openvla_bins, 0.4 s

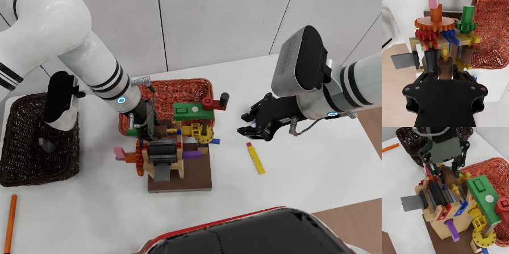R 111 -6 510, -51 23 83, 31 -85 42, 25. L -78 6 574, 26 41 87, -8 -89 45, 25. Camera 792, 0 -45 -89

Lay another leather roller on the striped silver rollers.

128 128 128 128 128 128 110 132 127 137 128 131 132 0
